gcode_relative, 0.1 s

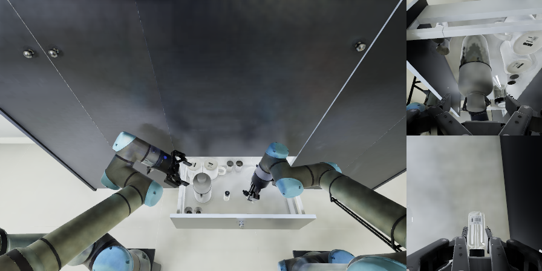R 293 -137 79, -20 21 -96, -95 21 25, 29. L 326 143 235, -6 -73 -68, 100 -9 0, 87. Camera -50 59 977, 62 3 -78, 1 -100 -3

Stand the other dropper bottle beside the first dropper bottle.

T1 G91 G1 X0.8 Y4.1 Z-0.7 A3.9 B-1.1 C0.9 S0.0
T2 G91 G1 X0.0 Y0.0 Z0.0 A0.0 B0.0 C0.0 S87.6
